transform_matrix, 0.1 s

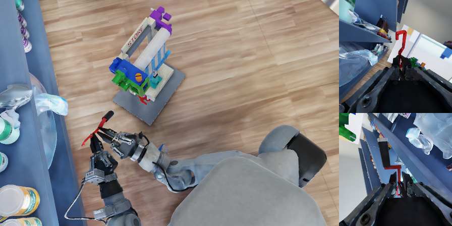R 438 29 403, 92 27 28, -5 79 -61, 18. L 432 56 433, 89 -43 13, -45 -78 45, 7. Camera 116 44 1433, 19 -20 -96, -72 -69 0
right matrix: 0.385 -0.048 0.922 0.438 -0.550 0.790 0.270 0.029 -0.741 -0.611 0.278 0.403; gripper: 0.018
left matrix: 0.090 -0.446 0.891 0.432 0.457 -0.776 -0.435 0.056 0.885 0.446 0.134 0.433; gripper: 0.007

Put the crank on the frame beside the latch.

right matrix: 0.385 -0.048 0.922 0.429 -0.551 0.790 0.271 0.027 -0.741 -0.612 0.277 0.401; gripper: 0.019
left matrix: 0.089 -0.445 0.891 0.432 0.456 -0.777 -0.434 0.056 0.886 0.445 0.134 0.433; gripper: 0.000
